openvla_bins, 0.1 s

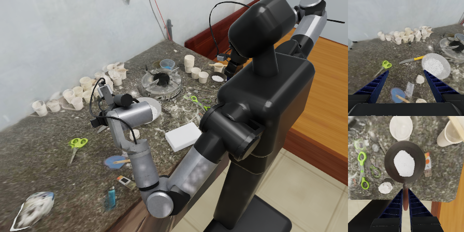R 291 -177 1291, -20 60 77, 67 -49 55, 16. L -252 -12 950, -45 -10 89, 83 -41 37, 103. Camera 904, 0 -67 -74

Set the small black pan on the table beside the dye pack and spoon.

127 128 127 128 128 128 0 128 128 128 128 128 128 255
